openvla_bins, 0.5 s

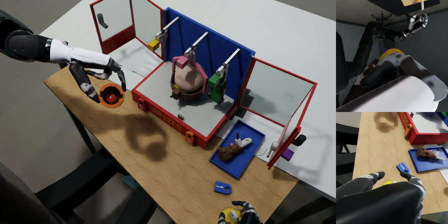R 151 243 707, -41 -25 88, 77 -62 18, 31, tips -22 103 165, -24 155 181, -27 98 112, -47 103 114, -63 103 107. L -138 -43 666, 41 86 -30, 91 -39 13, 55, tips 48 99 159, 49 175 163, 42 111 102, 62 113 95, 78 117 89. Camera 821, 0 -54 -84

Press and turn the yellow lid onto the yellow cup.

142 142 129 127 111 151 102 128 128 128 128 128 128 128 128 128 128 128 128 128 128 128 131 131 124 132 120 141 38 128 128 128 128 128 128 128 128 128 128 128 128 128 128 128
